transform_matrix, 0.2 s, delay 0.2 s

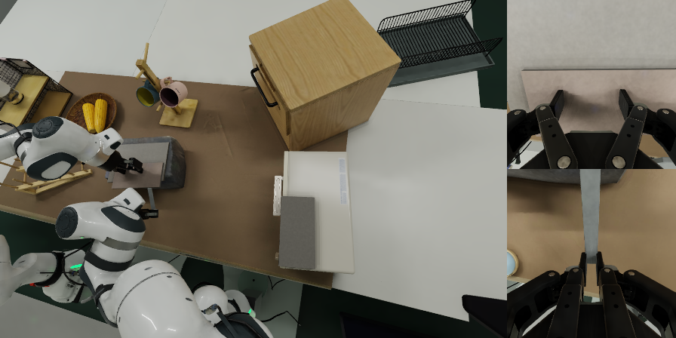R 293 -76 121, 21 5 -98, 21 -98 0, 14. L 430 53 137, 1 -1 -100, 19 -98 1, 71. Camera 255 -583 921, 30 20 -93, 20 -97 -15
right matrix: 0.953 0.215 0.215 0.293 0.208 -0.977 0.052 -0.076 0.221 -0.005 -0.975 0.121; gripper: 0.014
left matrix: 0.982 0.191 0.006 0.430 0.191 -0.982 -0.010 0.053 0.004 0.011 -1.000 0.137; gripper: 0.071

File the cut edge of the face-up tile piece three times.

right matrix: 0.940 0.188 0.285 0.291 0.181 -0.982 0.051 0.001 0.290 0.004 -0.957 0.117; gripper: 0.000
left matrix: 0.982 0.189 0.000 0.430 0.189 -0.982 -0.005 0.050 -0.001 0.004 -1.000 0.132; gripper: 0.070
